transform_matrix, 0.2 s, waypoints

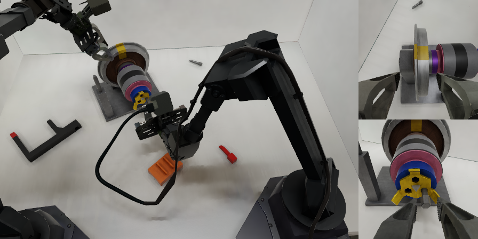R 352 15 110, 93 29 -24, 30 -95 0, 23. L 518 128 189, 16 -47 -87, -96 -29 -1, 60. Camera -119 -3 715, 56 -8 -83, -15 -99 -1
right matrix: 0.231 0.299 0.926 0.352 0.070 -0.954 0.291 0.015 0.970 -0.002 -0.241 0.110; gripper: 0.023
left matrix: 0.250 -0.956 0.155 0.518 -0.831 -0.294 -0.472 0.128 0.497 -0.011 -0.868 0.189; gripper: 0.060

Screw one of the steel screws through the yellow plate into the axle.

right matrix: 0.081 0.315 0.945 0.341 0.030 -0.949 0.314 0.014 0.996 0.003 -0.086 0.106; gripper: 0.024
left matrix: 0.258 -0.956 0.140 0.517 -0.832 -0.294 -0.471 0.126 0.492 0.005 -0.871 0.180; gripper: 0.019
